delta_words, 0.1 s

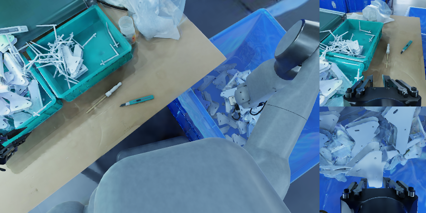R 502 1026 299, 57 79 21, -23 -9 97, 34. L -417 676 85, 43 64 63, 82 0 -57, 22. Camera 857, 0 97 24, 100 0 0

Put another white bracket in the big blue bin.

R right 19 down 42 near 6 ccw 1 tipright 1 close 21 L right 0 tipaway 0 open 1
